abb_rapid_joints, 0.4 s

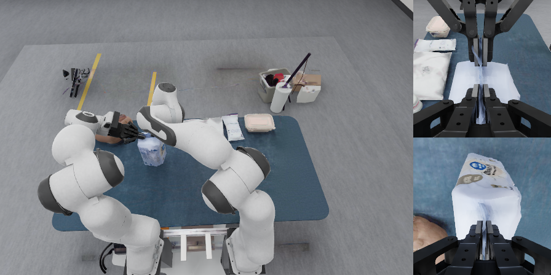R joints 88 11 -51 -108 30 123 66, 453 204 328, -2 34 -94, -100 -5 0, 4. L joints -9 -3 36 -129 -50 92 88, 450 266 311, 4 -86 -52, -100 -4 0, 4. Camera -199 -46 1258, 56 -1 -83, -1 -100 1
T_ROB_R: MoveAbsJ [88.2,11.1,-50.9,-108.0,29.8,123.5,66.2], vmax, fine, tool0;
T_ROB_R: g_MoveTo 3.7;
T_ROB_L: MoveAbsJ [-8.7,-2.6,36.2,-129.2,-49.9,92.0,88.2], vmax, fine, tool0;
T_ROB_L: g_MoveTo 3.7;

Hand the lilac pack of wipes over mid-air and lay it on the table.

T_ROB_R: MoveAbsJ [88.1,11.3,-51.0,-107.8,29.8,123.4,66.2], vmax, fine, tool0;
T_ROB_R: g_MoveTo 0.0;
T_ROB_L: MoveAbsJ [-8.8,-2.2,36.2,-129.0,-50.6,91.2,88.1], vmax, fine, tool0;
T_ROB_L: g_MoveTo 0.0;
